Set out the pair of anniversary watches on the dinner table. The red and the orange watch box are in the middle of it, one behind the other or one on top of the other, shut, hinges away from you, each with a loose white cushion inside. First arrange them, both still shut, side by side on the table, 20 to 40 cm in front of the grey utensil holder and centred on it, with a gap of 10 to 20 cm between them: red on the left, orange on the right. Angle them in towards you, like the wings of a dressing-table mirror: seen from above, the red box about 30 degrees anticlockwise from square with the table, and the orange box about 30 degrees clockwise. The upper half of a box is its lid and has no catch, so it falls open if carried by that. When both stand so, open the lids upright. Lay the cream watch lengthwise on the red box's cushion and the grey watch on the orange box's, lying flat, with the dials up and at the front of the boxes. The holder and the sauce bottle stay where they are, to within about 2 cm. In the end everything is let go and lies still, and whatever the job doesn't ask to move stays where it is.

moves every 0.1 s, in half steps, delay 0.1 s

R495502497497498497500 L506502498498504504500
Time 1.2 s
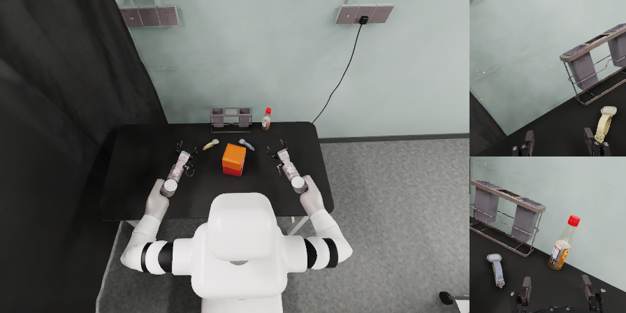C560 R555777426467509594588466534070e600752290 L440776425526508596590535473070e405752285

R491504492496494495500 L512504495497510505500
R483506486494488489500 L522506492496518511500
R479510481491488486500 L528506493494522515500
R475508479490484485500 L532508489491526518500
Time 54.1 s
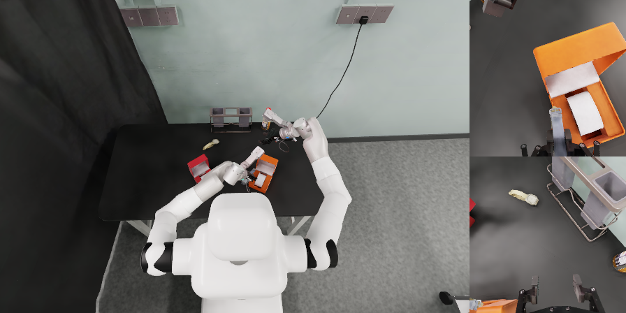C560 R538767430441574533548500588048e597722332 L523787387534584542577501436015e435748319

R501498504 L539496478496484498490e540504498
R500500503 L524502491499490498490
R500500503500496500500 L514502501501488502490
R498498501 L521502494500490500490e511486517
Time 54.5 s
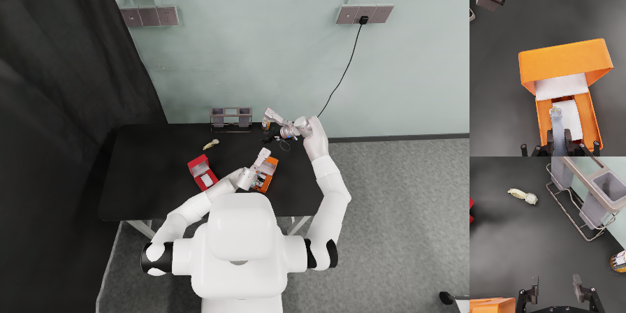C560 R539767431441574532547499588048e596721333 L530787383528585546585500448015e445750318

R501498502 L518504493499492498490e500480526
L511500504501494502490
R500500503e501484507 L511500504501492502490
R500500503e501482507 L516500497500492500490
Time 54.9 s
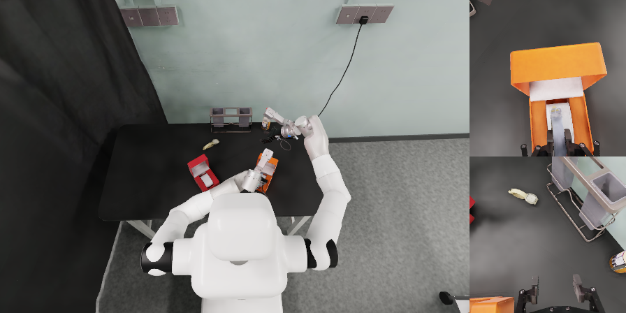C560 R539767432440573531546500589048e596720334 L534788383525585547588500453015e447748321

R505500503499498496500 L512500495e499480521
L506502498e491480523
L495496509
L497498505
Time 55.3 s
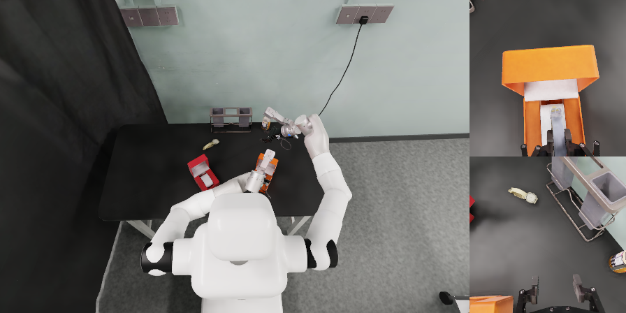C560 R540767432441574531546500589048e596718335 L536788382524585547590499456015e448746323

hold
hold
hold
hold
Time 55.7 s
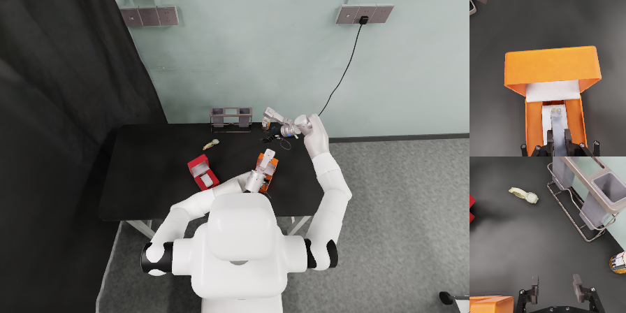C560 R539767432441574531545500589048e595718335 L536788382524585547590500456015e448745323

hold
L505506512500498500490
L509512521
L505508516
L505508512e498484517
L507512515e498480520
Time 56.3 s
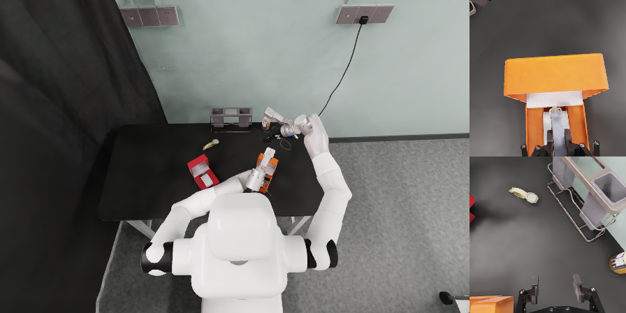C560 R539767432441574530545500589048e595718335 L537790385524585547590499456015e449744324

L501512520504498502490
L500510516
L504506505
L504506505e500486513
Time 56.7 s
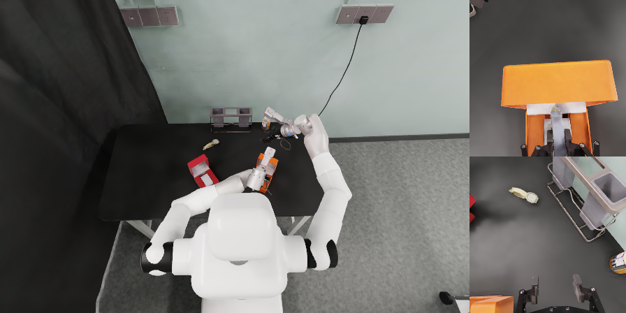C560 R539767432441574530545500589048e595718335 L537792388523584548590500457015e449742327

L504510505e499484514
L499512508
L498510504
L498504501
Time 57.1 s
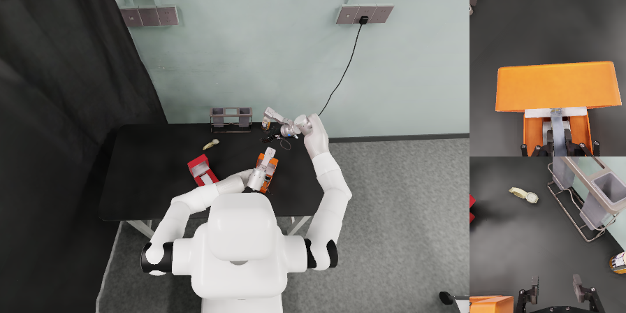C560 R539767432441574530545500589048e595718335 L538794388523584548590500457015e449740328

hold
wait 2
L500500500500500500519
L500500500500500500519
L500500500500500500516
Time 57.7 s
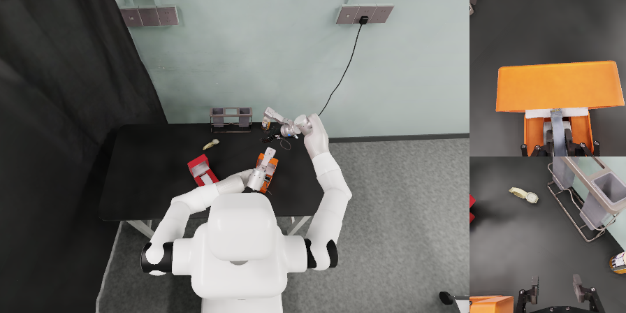C560 R539767432441574530545500589048e595718335 L538794388523584549590500457023e449740328

hold
hold
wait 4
L499470496
L496438493
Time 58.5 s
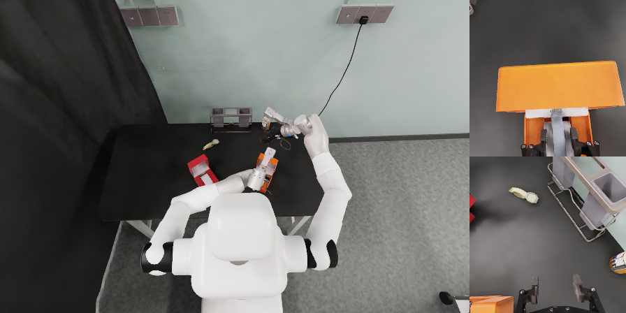C560 R539767432441574530545500589048e595718335 L538794388522585548590500457032e449740328

L477440513502504499500
L455460534503506497500
L455480534e454472522
L458478531503504500500e454466522
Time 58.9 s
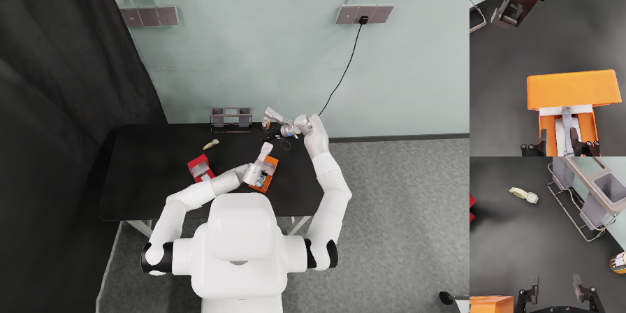C560 R539767432441574530545500589048e595718335 L532785391524584548589500455032e443738330

L451474538506508501500
L438472548506508501500
L457480533504504502500
L458478534504504502500
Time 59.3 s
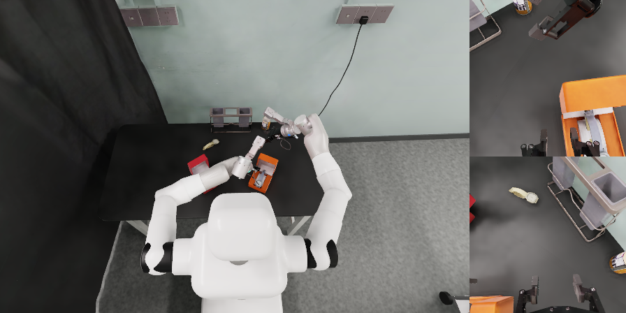C560 R539767432441574530545500589048e595718335 L523781398527583549587501451032e434732333

L455478537503508500500
L438474551506506501500
L458480534e462464510
L458482534503504500517e463458512
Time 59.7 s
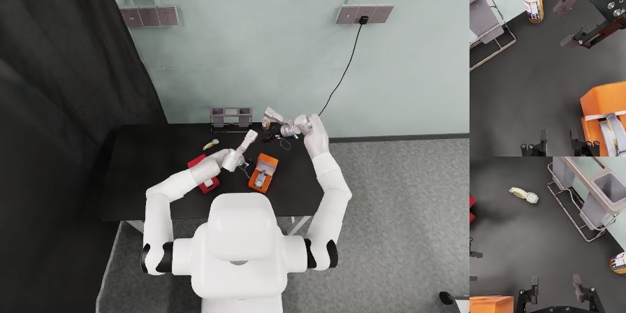C560 R539767432441574530545500589048e595718335 L515777404529582549585502447032e426728335

L452480539503508500517
L435476553505506503511
L457484535
L458486534503504500500
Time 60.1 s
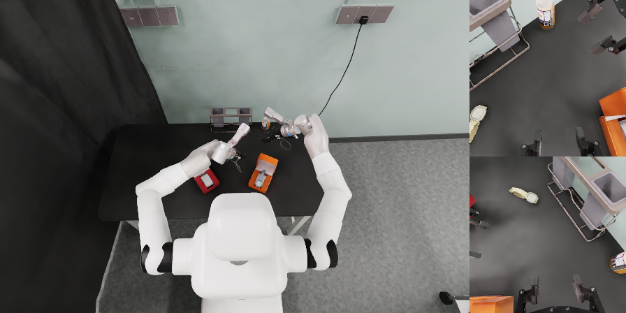C560 R539767432441574530545500589048e595718335 L506773412532581550582503443048e419720336

L452486539503508500500e467456504
L432482553504506502500e464446504
L454484538504504502500
L455488537504504502500
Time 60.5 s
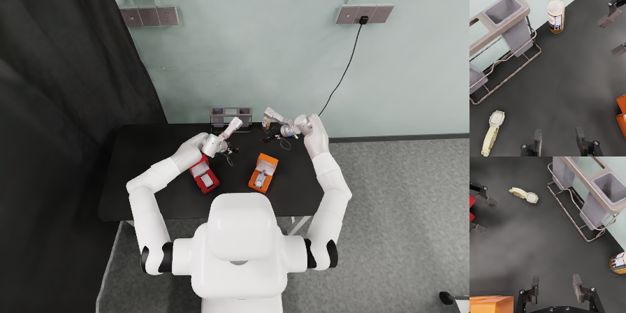C560 R539767432441574530545500589048e595718335 L497770419535580549579503439048e414713336

L453490541504510502500
L435486553506508501500
L454488538
L452494536504504502500
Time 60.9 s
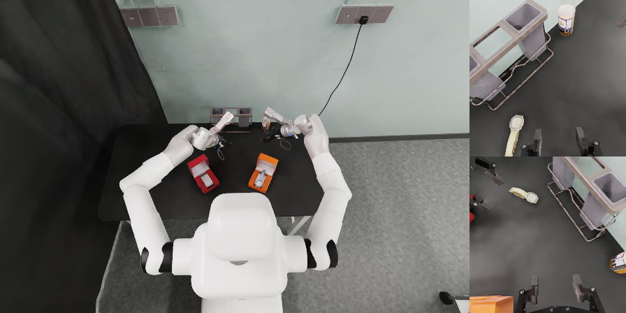C560 R539767432441574530545500589048e595718335 L489768427538579549575505434048e411708336

L452496542506510501500
L435496553506508501500
L454498535
L454508532504506502500
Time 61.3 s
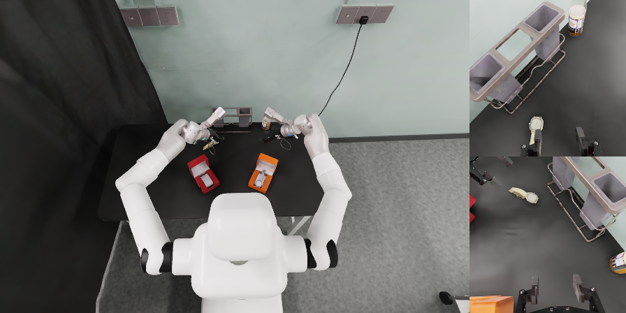C560 R539767432441574530545500589048e595718335 L479768435541577549571507430048e410704337

L451516535506514501500
L435522543507514502500
L457514530504508502500
L464532516504508502500
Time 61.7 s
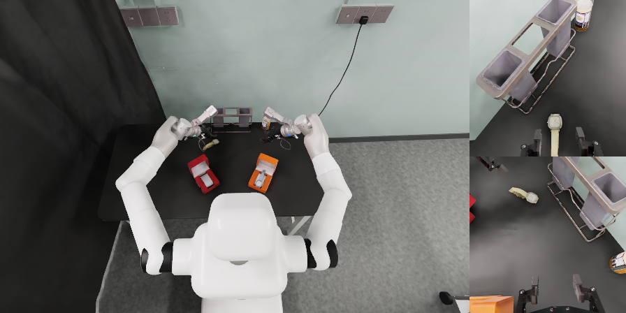C560 R539767432441574530545500589048e595718335 L470771441545575548564510424048e411703337

L469548510507514499500
L459566507506514501500
L471548503501508502500
L488540495501504502500
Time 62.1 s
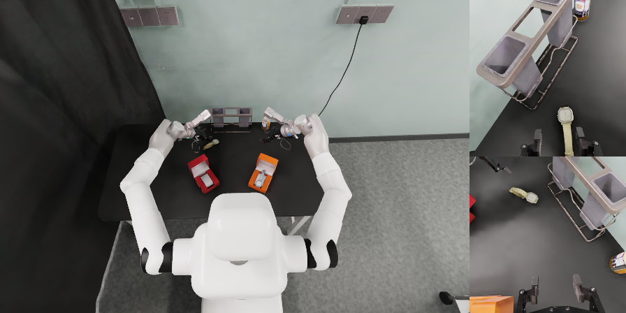C560 R539767432441574530545500589048e595718335 L464779444550573547557513419048e413707338

L497536490503506500500
L496542485
L494534489500504500500
L496526493
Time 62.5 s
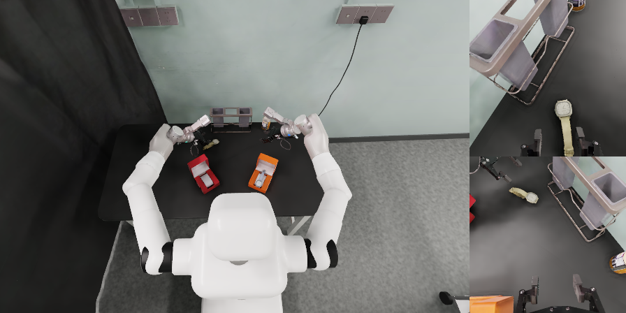C560 R539767432441574530545500589048e595718335 L463785442551572546554514417048e414710338

L498522494500502500500
L499518493503504500500
L499518493
L496518495
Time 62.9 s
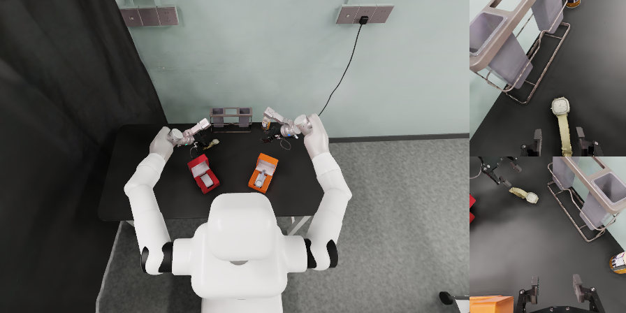C560 R539767432441574530545500589048e595718335 L463789441553572546552515416048e415712337

L496518495500502500500
L499512496
L500508497
hold
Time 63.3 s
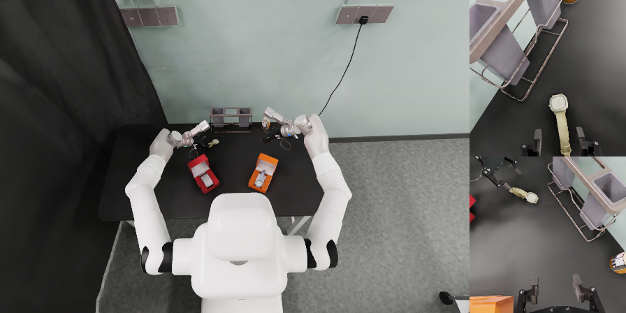C560 R539767432441574530545500589048e595718335 L462791440553572545551515415048e415713337

hold
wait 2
L507514502500494500500
L514526507500486500500
L517522502497490500500
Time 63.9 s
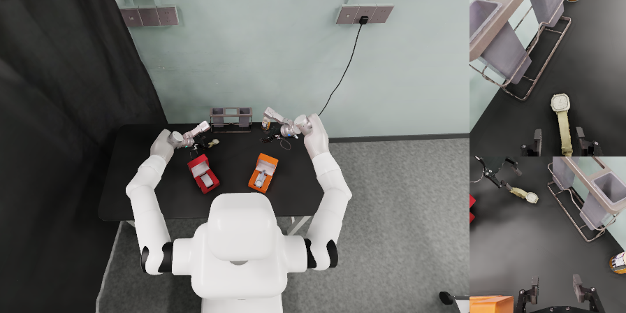C560 R539767432441574530545500589048e595718335 L462793441551572547554516417048e416714337

L516518500499494498500
L509518505500494500500
L507524502500494500500
L508516504500494500500
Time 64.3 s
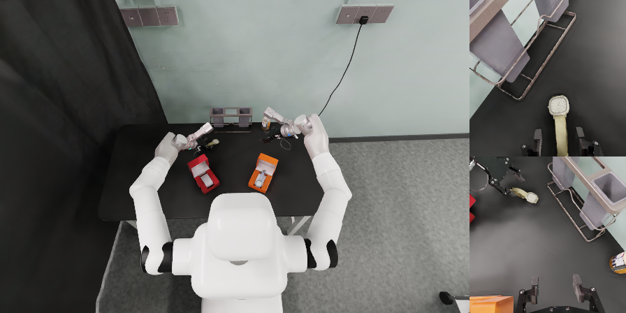C560 R539767432441574530545500589048e595718335 L465798441549572549558516420048e418716337

L504514502
L501512502
L500514500
L501514502
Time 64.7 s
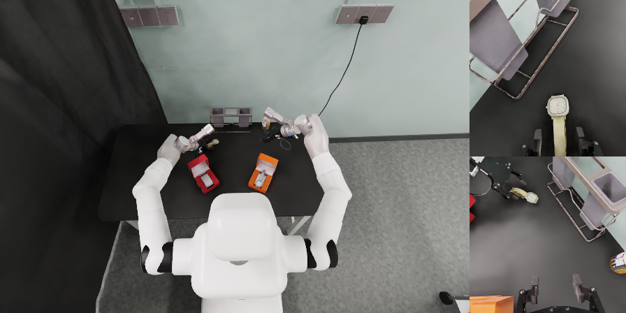C560 R539767432441574530545500589048e595718335 L465801442548572550559516421048e420718337

L503512500
L500506500499500498460
L500500500499500498460
L500498503502498499463
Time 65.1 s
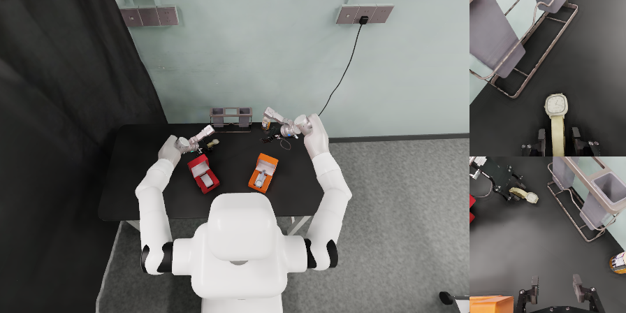C560 R539767432441574530545500589048e595718335 L465803442548572550559515421028e422719338

L501498502502500499482
L500498500500500500486
L498498501500498500486
L501498502500500500486
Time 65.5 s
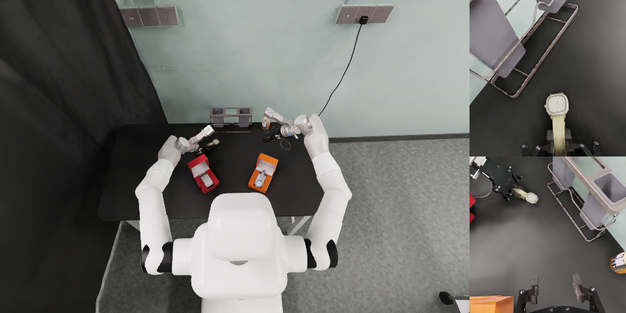C560 R539767432441574530545500589048e595718335 L465803442548572550559516421015e422719337

hold
hold
hold
hold
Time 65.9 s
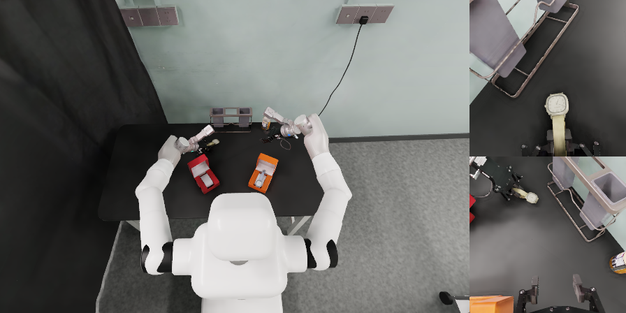C560 R539767432441574530545500589048e595718335 L465803442548572550559515421015e422719338

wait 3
L501484504
L502468509499504498490
L508442516497508500490
L513428523497508500490
L541418518499510498490
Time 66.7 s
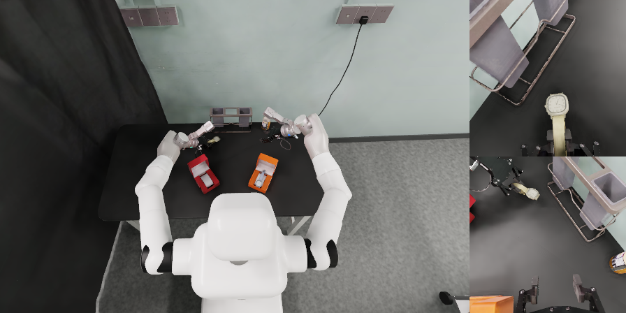C560 R539767432441574530545500589048e595718335 L467795443551572547556514418015e423716339

L556420508496512498490
L566440490496514498490
L564460481499510498490
L555478473497508500490
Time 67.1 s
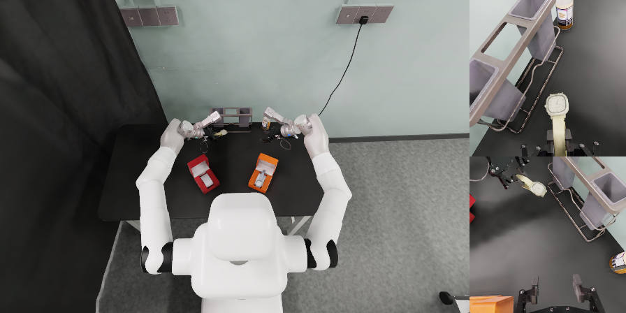C560 R539767432441574530545500589048e595718335 L478781444555573541549511414015e425709342

L552486463496510498490
L552492453496510498490
L548498451496508498490
L542502445496508498490e471510487
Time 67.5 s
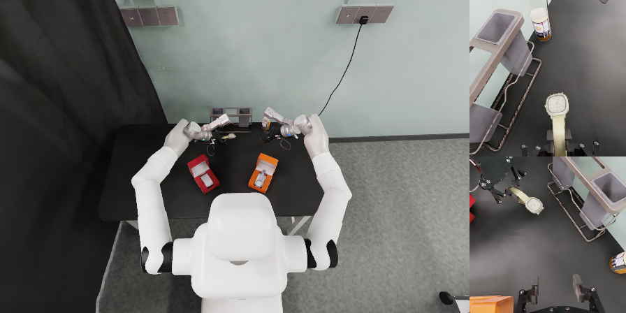C560 R539767432441574530545500589048e595718335 L489779436558573536544509410015e422707341

L536506440496508498490e469514484
L535512438497508497490
L529516435496510498490
L523520430496510498490
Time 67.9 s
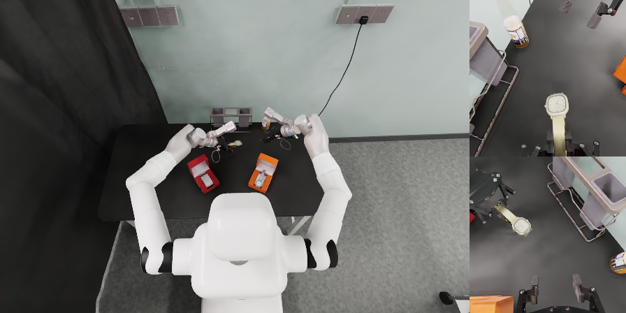C560 R539767432441574530545500589048e595718335 L497780424561573531538507408015e416709339

L518522434496508498490
L514528432494508499490
L511530429494510499490
L507530430494508499490
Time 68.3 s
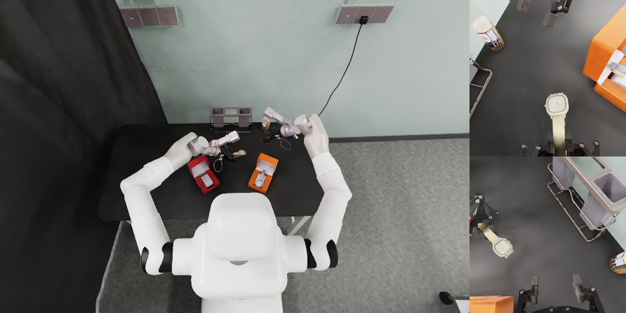C560 R539767432441574530545500589048e595718335 L501783412564573525532505405015e411710336

L502534433494508499490
L500540430494510499490
L498540434496510498490
L495542447496508498490e484526480
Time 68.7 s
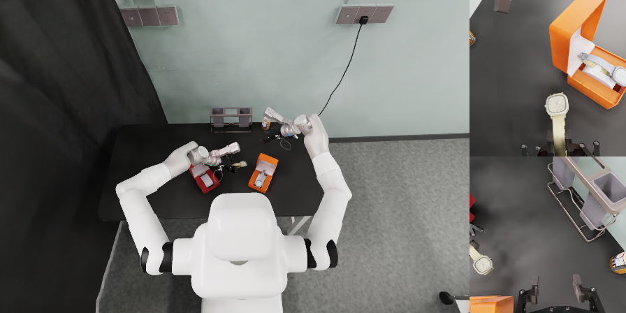C560 R539767432441574530545500589048e595718335 L502789399566573519525503403015e407713332

L491542461497506500490e490526482
L495536468
L495530475497504500490
L495526478
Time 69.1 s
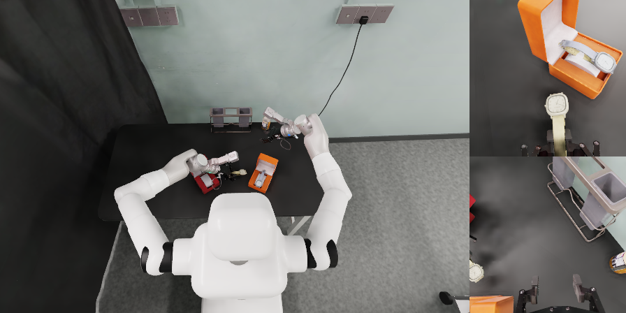C560 R539767432441574530545500589048e595718335 L501796391567573516521501402015e404716329

L495522484497502500490
L495516488
L495516494
L495518497
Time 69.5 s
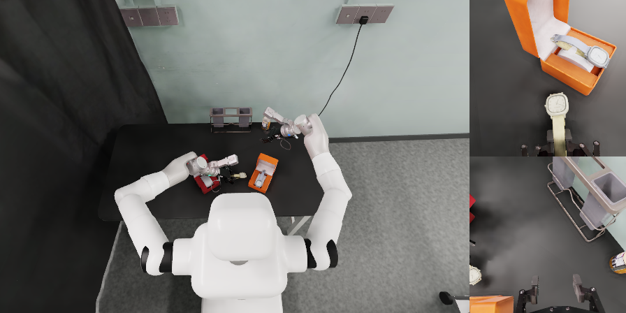C560 R539767432441574530545500589048e595718335 L501799389568572514520501402015e404718329

L497520497
L499522496
L499518496
L497512497
